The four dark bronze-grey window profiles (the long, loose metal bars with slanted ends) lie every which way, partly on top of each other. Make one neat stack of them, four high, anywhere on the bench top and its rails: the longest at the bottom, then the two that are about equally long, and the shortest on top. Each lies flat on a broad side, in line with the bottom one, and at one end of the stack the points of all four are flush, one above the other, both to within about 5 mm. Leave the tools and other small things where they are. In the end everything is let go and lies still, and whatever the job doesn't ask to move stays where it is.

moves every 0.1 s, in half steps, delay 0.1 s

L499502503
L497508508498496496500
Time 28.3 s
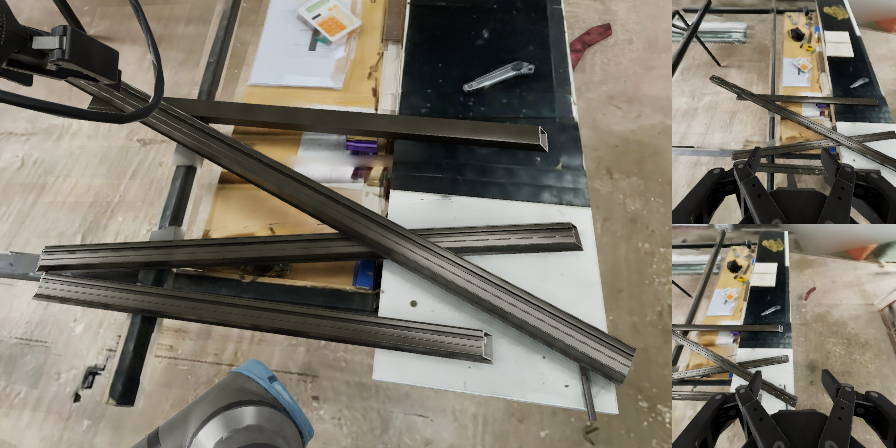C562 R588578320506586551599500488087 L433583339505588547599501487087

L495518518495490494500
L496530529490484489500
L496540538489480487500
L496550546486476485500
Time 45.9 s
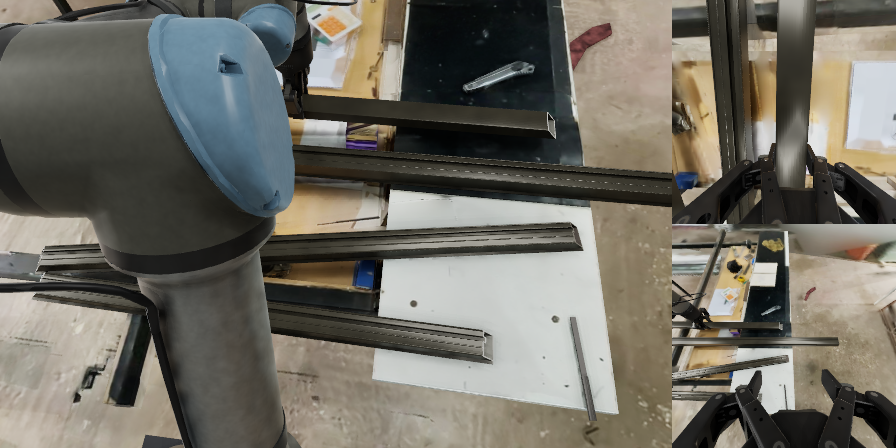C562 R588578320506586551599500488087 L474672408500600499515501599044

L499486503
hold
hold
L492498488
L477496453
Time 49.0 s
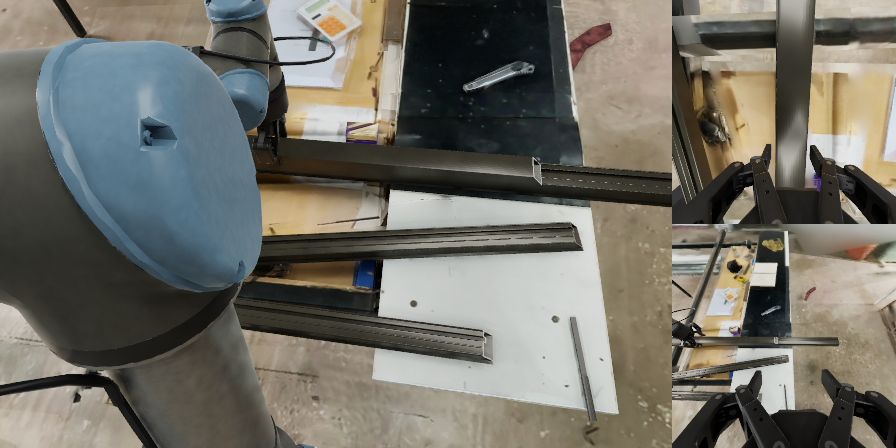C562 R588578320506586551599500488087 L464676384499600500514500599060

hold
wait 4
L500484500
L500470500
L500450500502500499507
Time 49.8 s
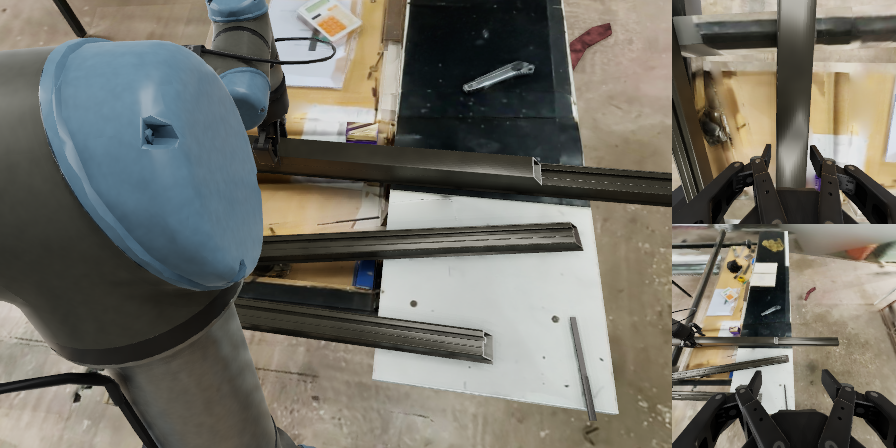C562 R588578320506586551599500488087 L464674384499600500514501599060

L499440503502500499507
L499434503502500499507
L499434503
L500444500
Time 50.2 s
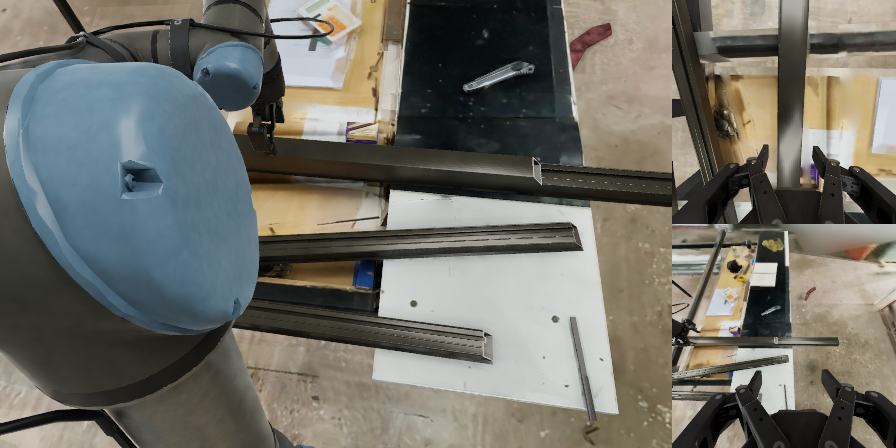C562 R588578320506586551599500488087 L464664384499600500514500599067

L498450501
L498470501
L498484501
hold
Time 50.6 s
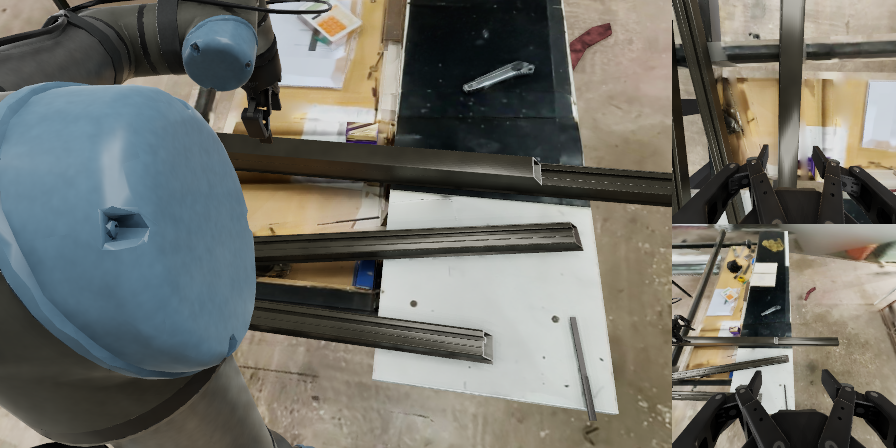C562 R588578320506586551599500488087 L464658384499600500514500599067

hold
hold
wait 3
L506504488
L515510457500496500500
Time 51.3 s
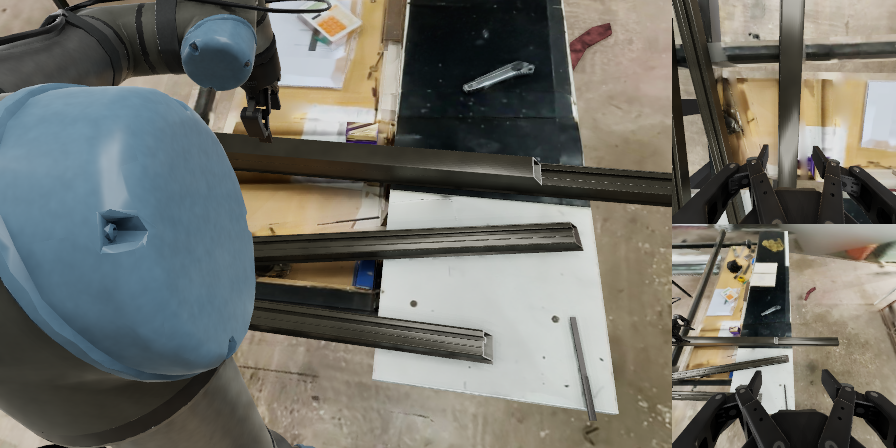C562 R588578320506586551599500488087 L464658383499600500514500599067

L529522413500490500500
L540532372499486498500
L544540348499484498500
L540544339499484498500
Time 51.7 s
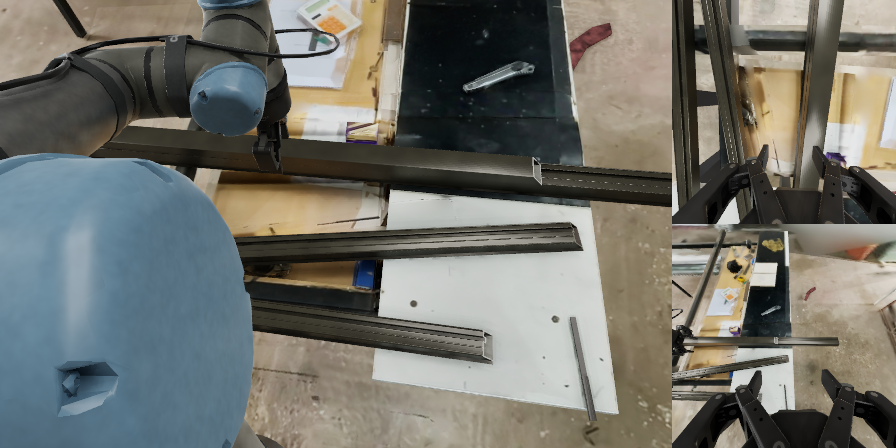C562 R588578320506586551599500488087 L470663363500600500507500600067

L534544346500484500500
L525540372500488500500
L517528416500492500500
L507514463
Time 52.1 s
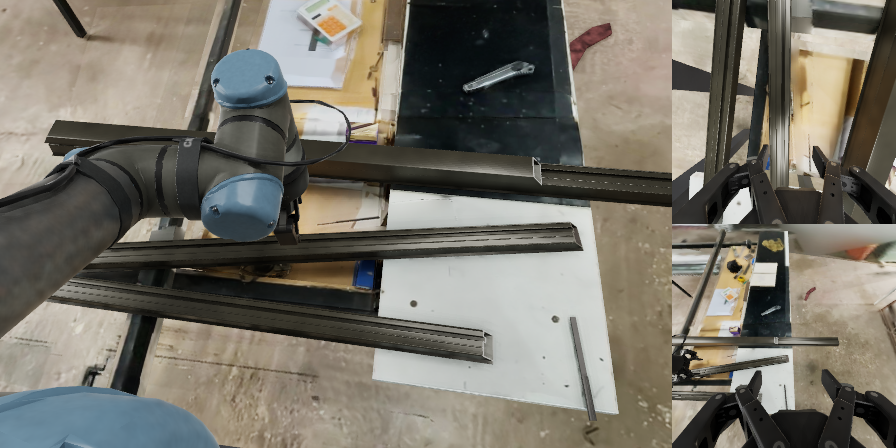C562 R588578320506586551599500488087 L474669341500600500499500600067

L502504490
L502500499
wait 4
L500512500
L500524500
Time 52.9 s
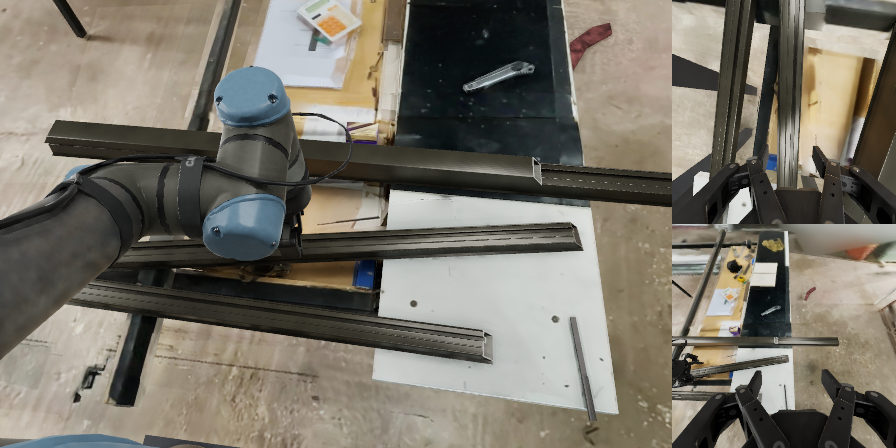C562 R588578320506586551599500488087 L475671338500600500498500600067

L500534500
L500532500
L500532500
L499532498
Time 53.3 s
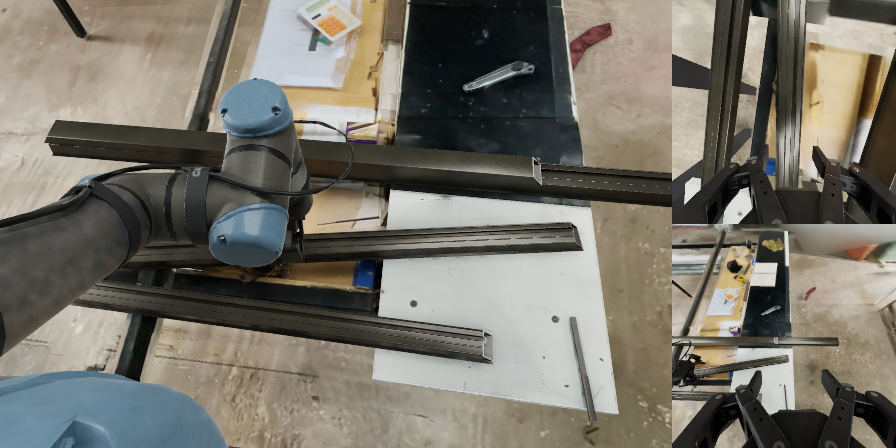C562 R588578320506586551599500488087 L475676338500600500498500600067

L499534498
L499524498
L500522500500500500490
L500522500500500500490
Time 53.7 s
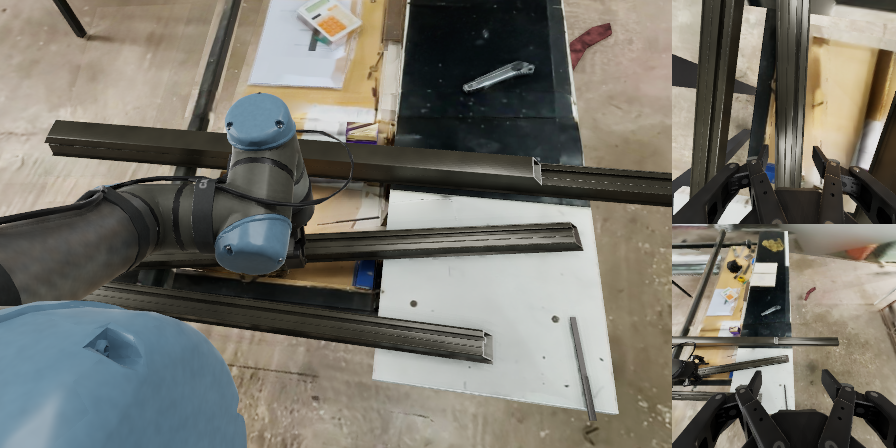C562 R588578320506586551599500488087 L475681338500600500498500600067

L500522500500500500490
L499516498
L499508498498500501467
L501506497498500501467
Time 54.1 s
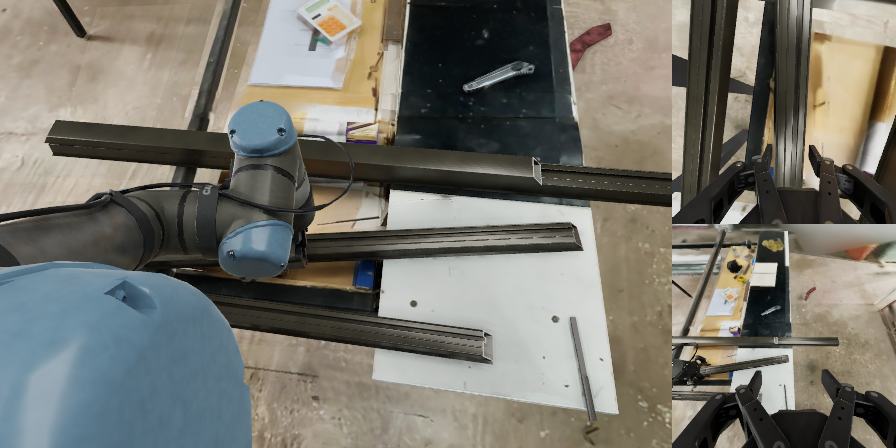C562 R588578320506586551599500488087 L475684338500600500498500600057

L500502500500500500468
L500502500500500500483
L500502500500500500484
L499502498500500500484
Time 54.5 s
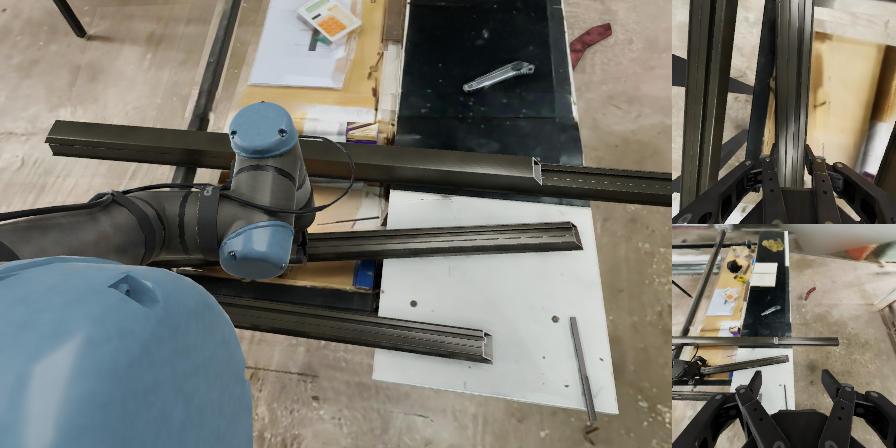C562 R588578320506586551599500488087 L475684338500600500498500600041

hold
hold
hold
hold
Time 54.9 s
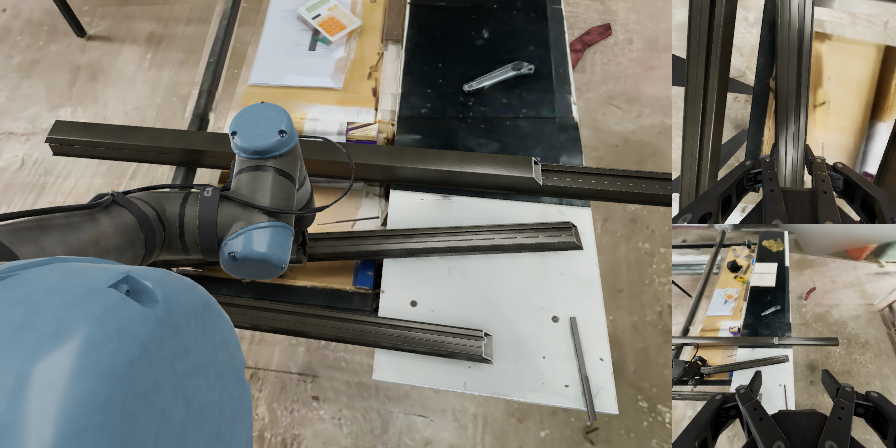C562 R588578320506586551599500488087 L475684338500600500498500600041

L499480498
L499460498
L499434503
L499426503
L499426503
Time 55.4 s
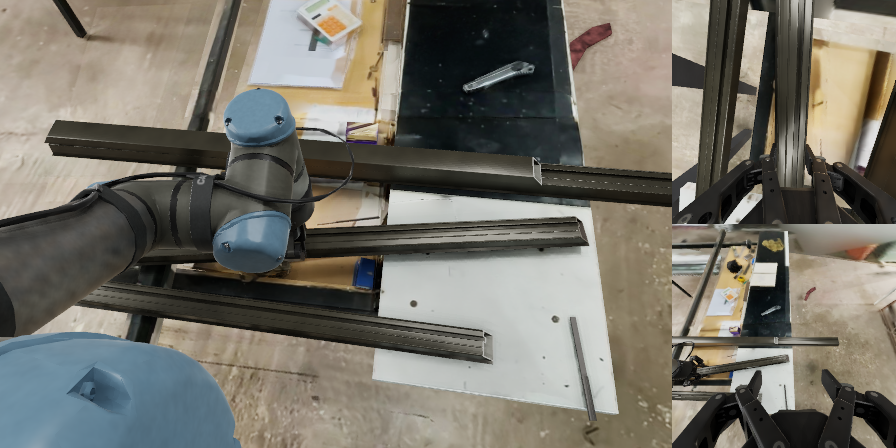C562 R588578320506586551599500488087 L475675337500600500498500600041

L499436503
L499462503
L499484503
hold
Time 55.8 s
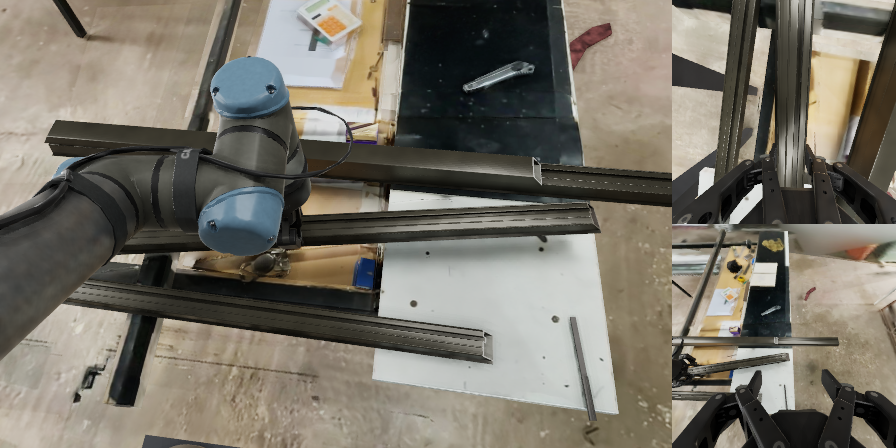C562 R588578320506586551599500488087 L475667337500600500498500600041

hold
L496494524
L486488578500506500490
L473482646500512500490
L459486695500518500490
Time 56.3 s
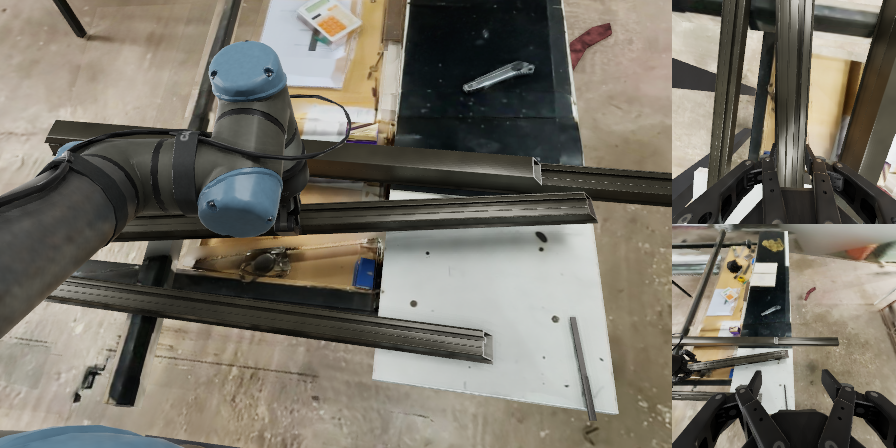C562 R588578320506586551599500488087 L473665350500600500501500600041

L451494706501518502490
L451506679501516502490
L463508620500510500490
L481506553
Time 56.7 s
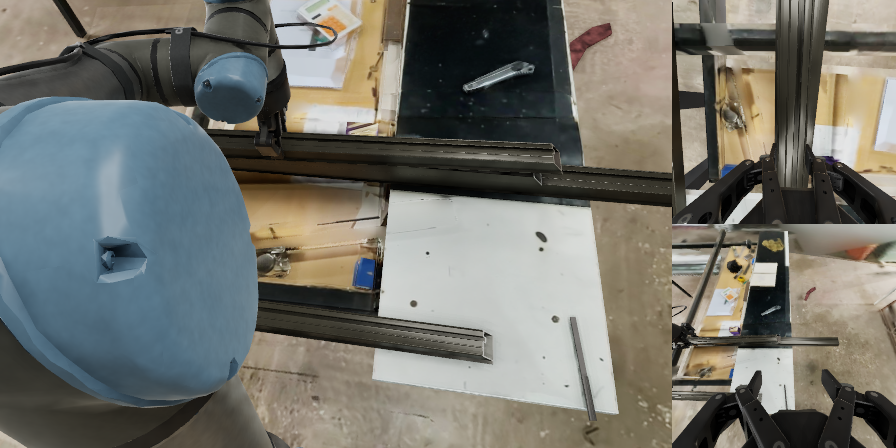C562 R588578320506586551599500488087 L465665383499600501511500599041

L495502513
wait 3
L500500500500502500490
L500500500500506500490
hold
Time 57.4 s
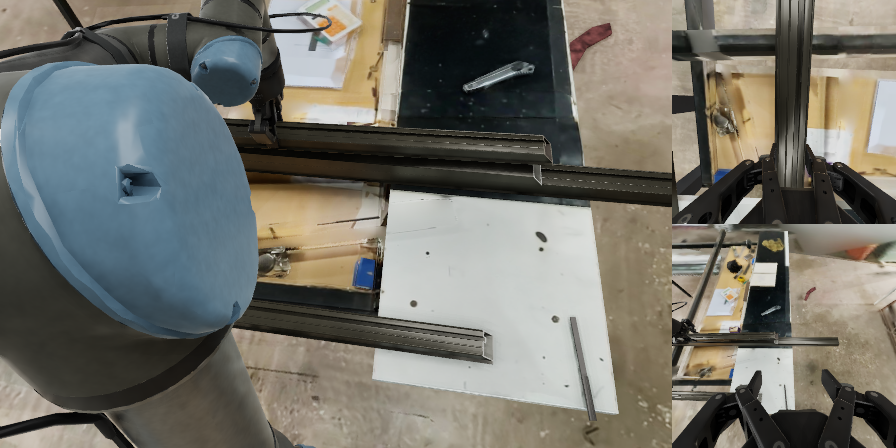C562 R588578320506586551599500488087 L464665384500600500512500599041

hold
L500512500
L500524500
L500526500
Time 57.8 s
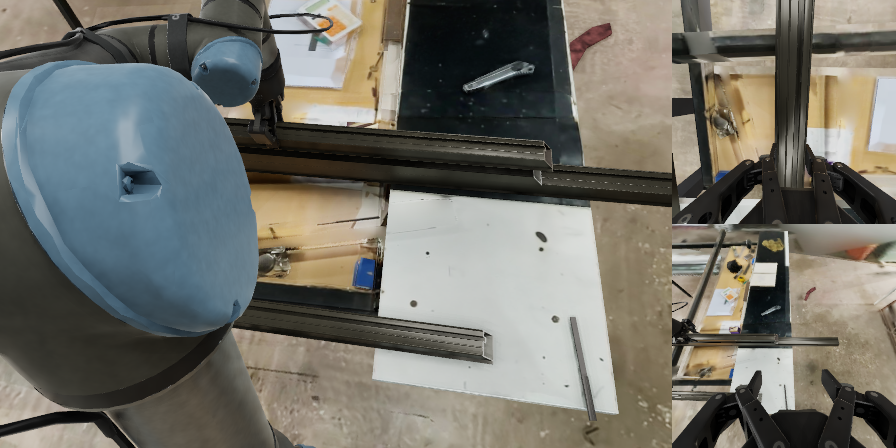C562 R588578320506586551599500488087 L464667384500600500514500599041

L500522500
L500518500
L499514498
L499508498
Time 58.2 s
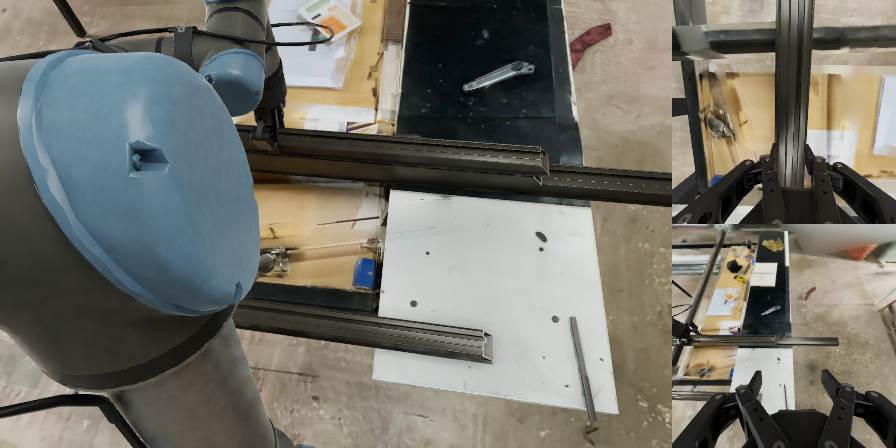C562 R588578320506586551599500488087 L464670384500600500514500599041

L499504498500500500516
L500502500500500500516
L499502498500500500516
L499502498500500500509
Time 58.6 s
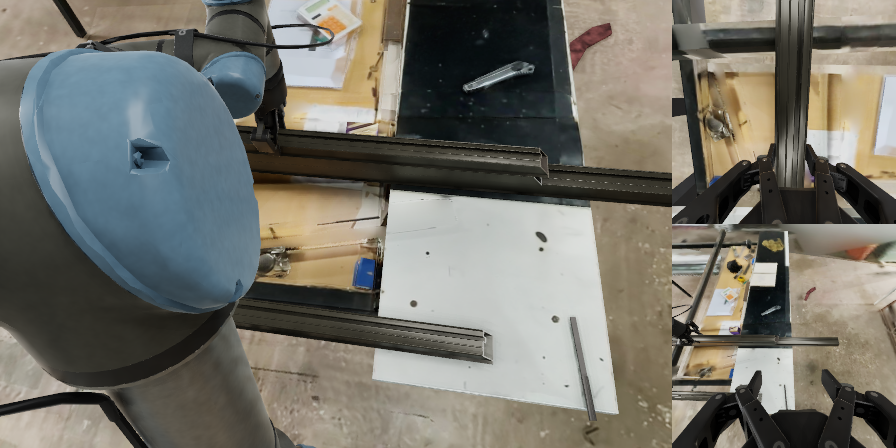C562 R588578320506586551599500488087 L464670385500600501514499599052

hold
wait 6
L500486500
L500474500
L501456502500500500511
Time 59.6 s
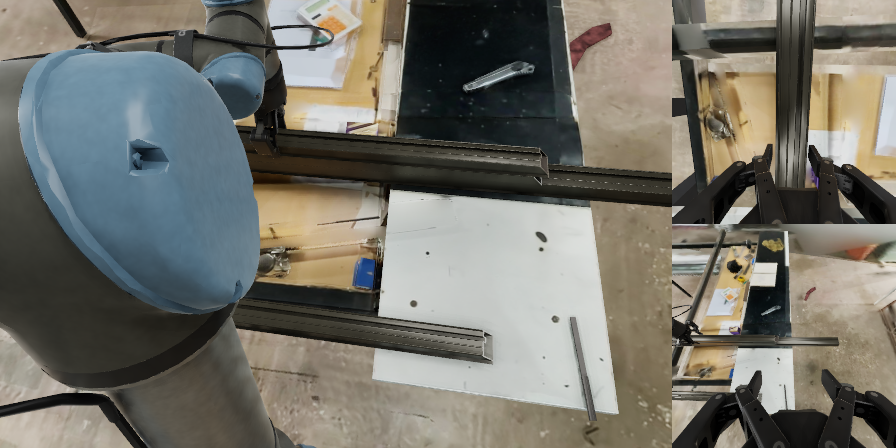C562 R588578320506586551599500488087 L464669384500600500514500599056

L501450502500500500511
L501452502500500500511
L501458502
L501474502
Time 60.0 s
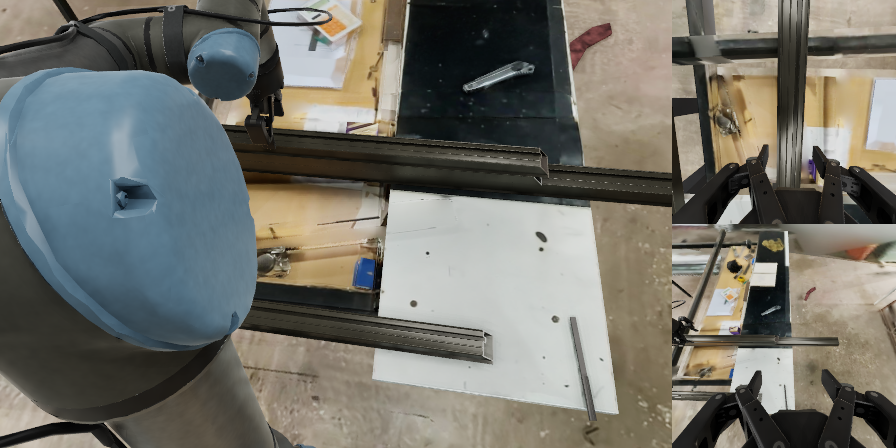C562 R588578320506586551599500488087 L464661384500600500514500599068

L501488502
hold
hold
L497496490
L489492463
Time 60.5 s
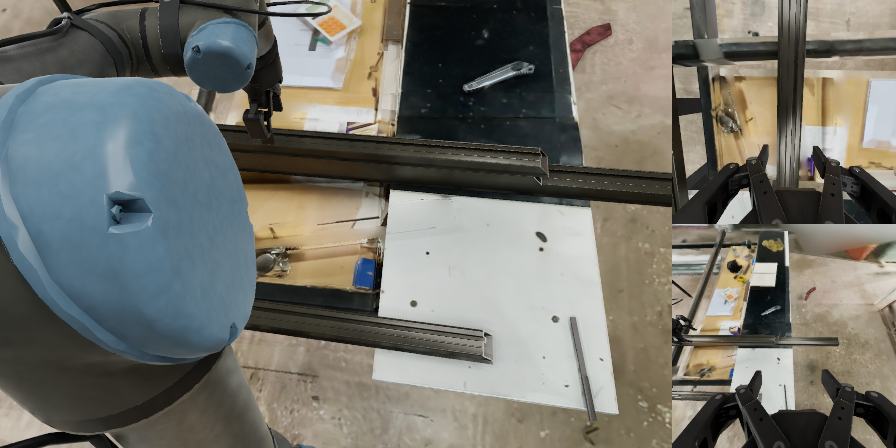C562 R588578320506586551599500488087 L464660384500600500514500599068

L476486423
L466482383
L461486350
L463498327
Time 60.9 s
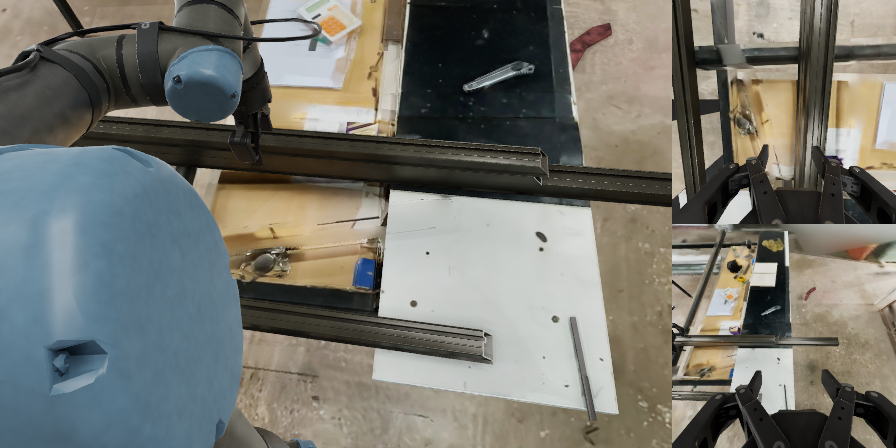C562 R588578320506586551599500488087 L459657365500600500514500599068

L470512314
L478528313500502500500
L486540320
L494552336
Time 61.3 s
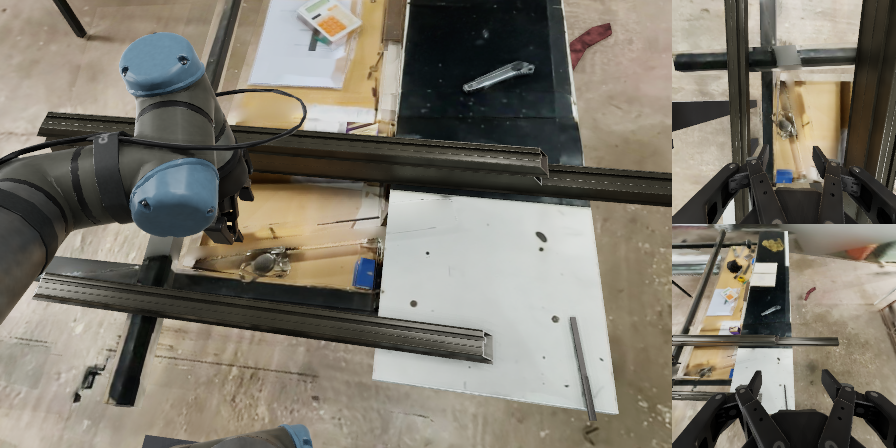C562 R588578320506586551599500488087 L454662331500600500515500599068

L500552362
L501546397
L501530437
L500514473
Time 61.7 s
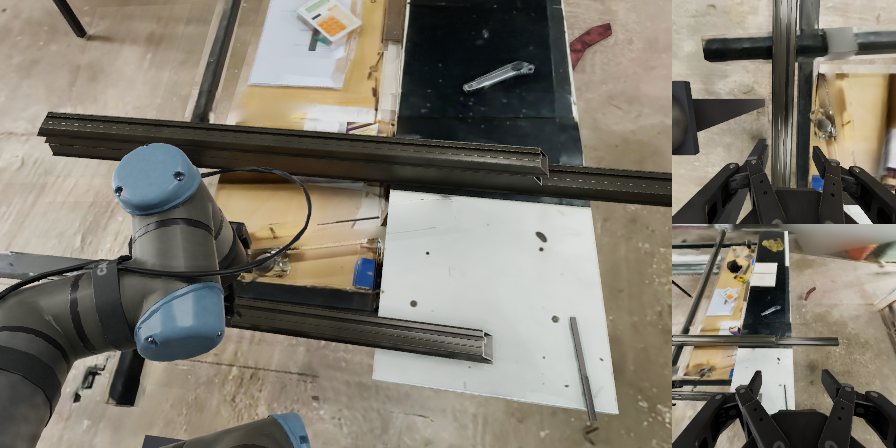C562 R588578320506586551599500488087 L455669311500600500515500599068

L499504494
hold
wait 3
L500512500
L500524500
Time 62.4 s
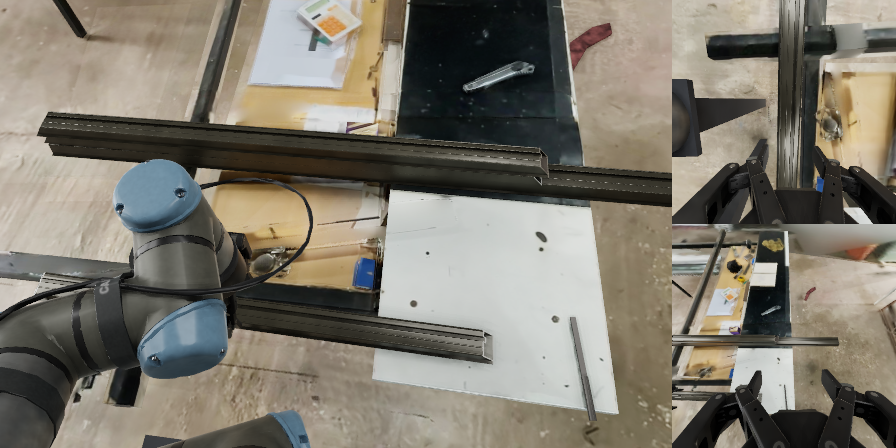C562 R588578320506586551599500488087 L455671309500600500515500599068

L502534499
L502532499
L502530499
L500530500
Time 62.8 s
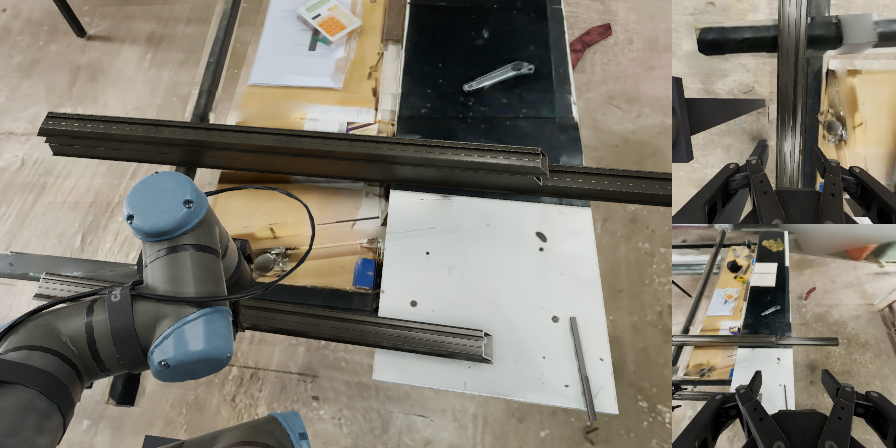C562 R588578320506586551599500488087 L455677309500600500515500599068

L500532500
L500524500
L500520500498500501490
L500520500500500500490
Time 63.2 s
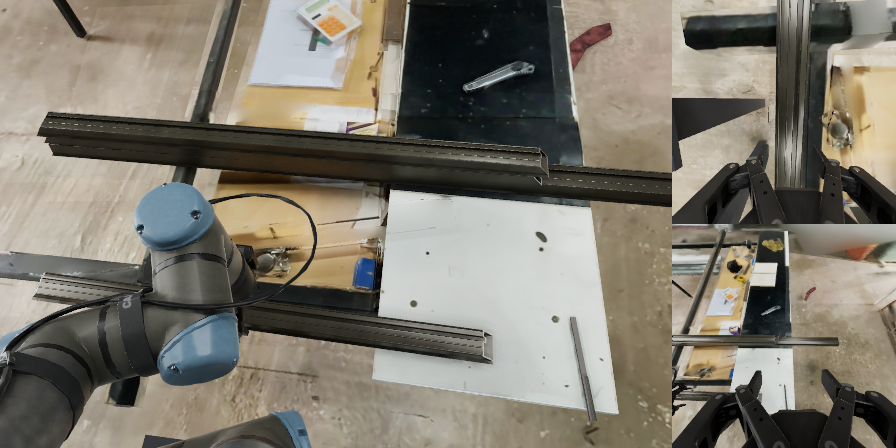C562 R588578320506586551599500488087 L455681309500600500515500599067

L501520497500500500490
L501514497
L500506500500500500467
L501502502500500500467
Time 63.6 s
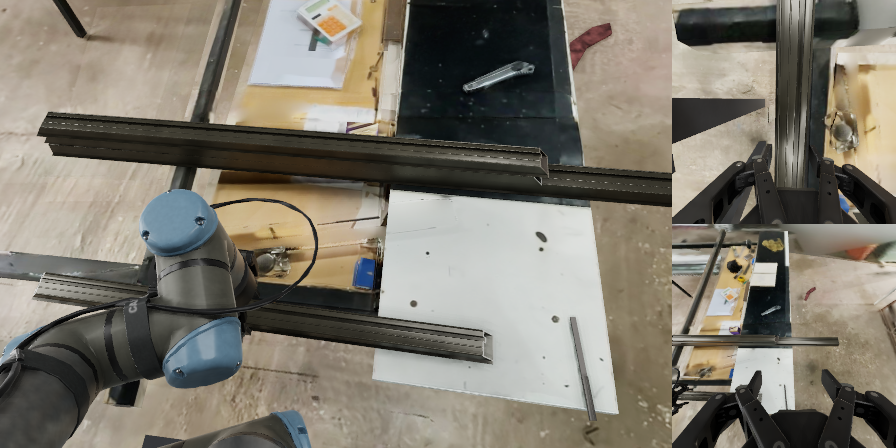C562 R588578320506586551599500488087 L455684309500600500515500599057

L501500502500500500468
L500500500500500500483
L500500500500500500484
L500500500500500500484
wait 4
L500488500
L500476500
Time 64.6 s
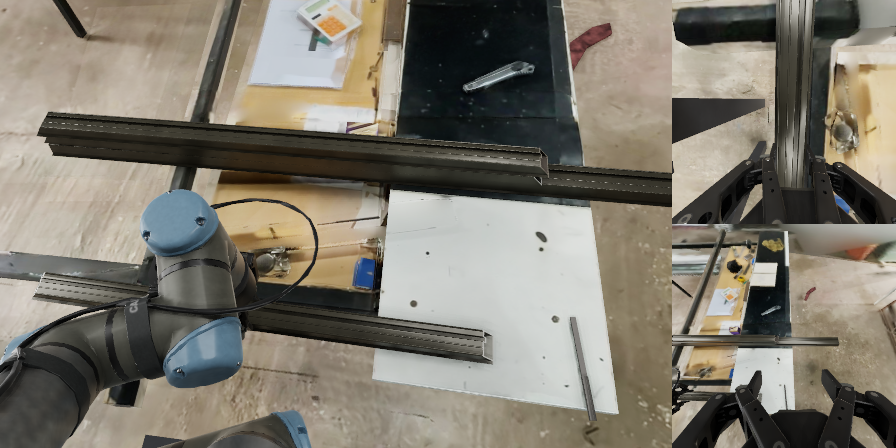C562 R588578320506586551599500488087 L455684309500600500515500599041

L499462503
L499456503
L499458503
L499462503
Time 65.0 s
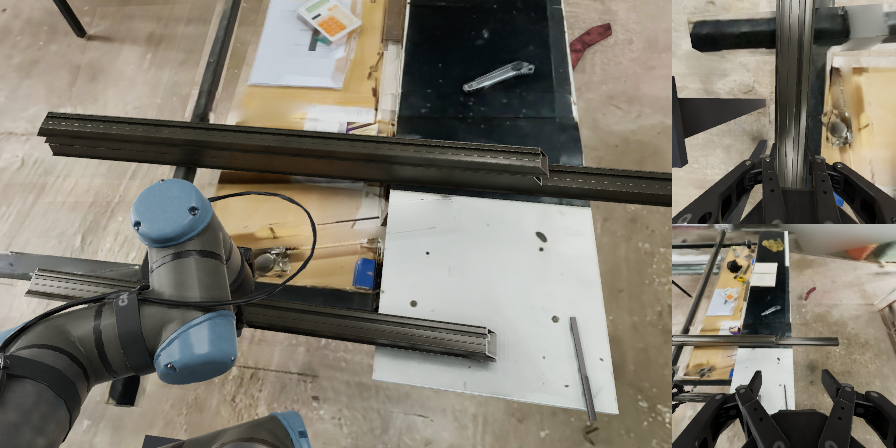C562 R588578320506586551599500488087 L455677309500600500515500599041

L499478503
L499488503
hold
hold
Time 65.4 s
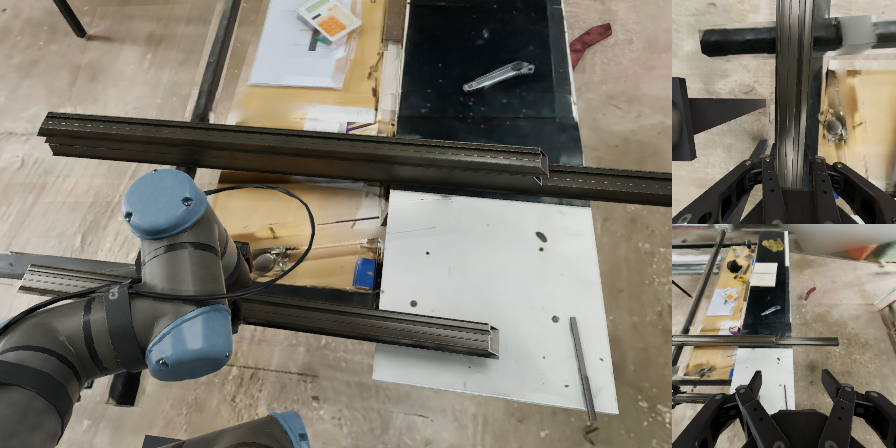C562 R588578320506586551599500488087 L455674309500600500515500599041

L497494512
L492480539
L484462581
L476446620
L472440653
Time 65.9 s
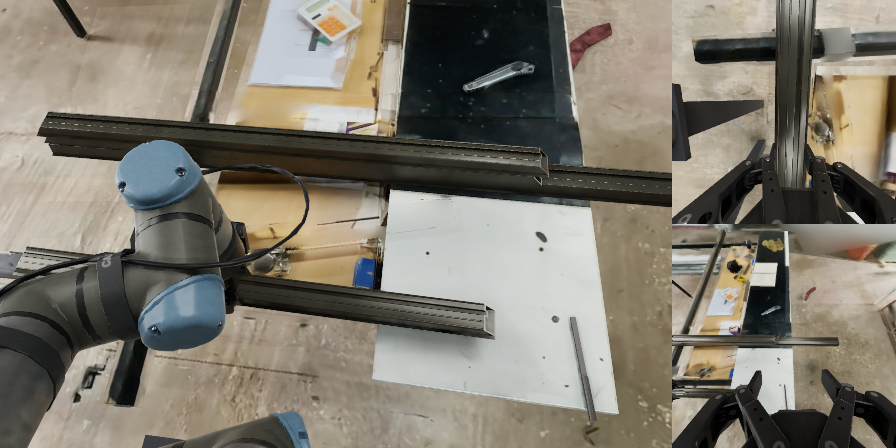C562 R588578320506586551599500488087 L452668321500600500515500599041

L470442677
L469452693500502500490
L470466696
L474480690
